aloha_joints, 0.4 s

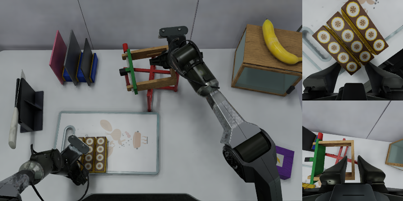R joints 33 130 -127 -14 62 26, 506 -41 214, 54 10 -84, 18 -98 -1, 27. L joints -3 85 -22 -16 23 50, 191 265 30, 11 -11 -99, -62 -78 2, 65. Camera 5 4 999, 41 2 -91, 2 -100 -2
[-0.059, 1.483, -0.381, -0.285, 0.407, 0.869, 0.65, 0.581, 2.264, -2.214, -0.248, 1.084, 0.446, 0.27]

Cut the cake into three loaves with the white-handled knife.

[-0.193, 1.567, -0.501, -0.196, 0.399, 0.651, 0.66, 0.581, 2.264, -2.214, -0.248, 1.084, 0.446, 0.28]
